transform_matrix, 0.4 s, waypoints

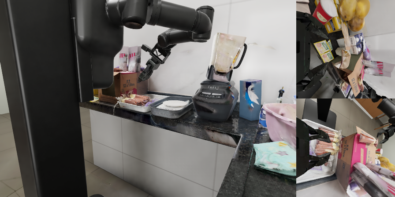R 393 54 167, -7 61 -79, 99 13 2, 44. L 264 545 161, 72 -41 -57, -48 -88 3, 95. Camera -508 -643 299, 79 57 -21, 58 -81 0
right matrix: -0.109 0.992 -0.066 0.393 0.781 0.126 0.612 0.054 0.616 0.015 -0.788 0.167; gripper: 0.044
left matrix: 0.508 -0.479 0.716 0.264 -0.253 -0.877 -0.408 0.545 0.824 0.026 -0.567 0.161; gripper: 0.095

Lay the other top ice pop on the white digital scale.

right matrix: -0.098 0.992 -0.078 0.397 0.782 0.126 0.611 0.049 0.616 -0.001 -0.788 0.113
